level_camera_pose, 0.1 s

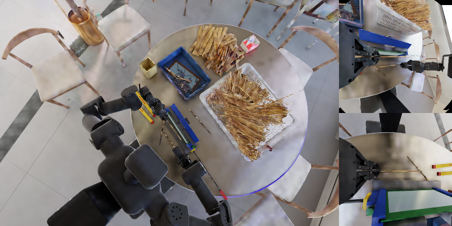R 75 1403 -16, -18 95 24, 81 0 59, 5. L -27 1241 221, 43 77 -46, -81 10 -58, 5. Camera 1450, 0 98 20, 100 0 0
R519851246482595524581500559005 L493810305543577454419510442005

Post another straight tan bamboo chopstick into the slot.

R519851246482595524581500559000 L501812304537580453417506445000
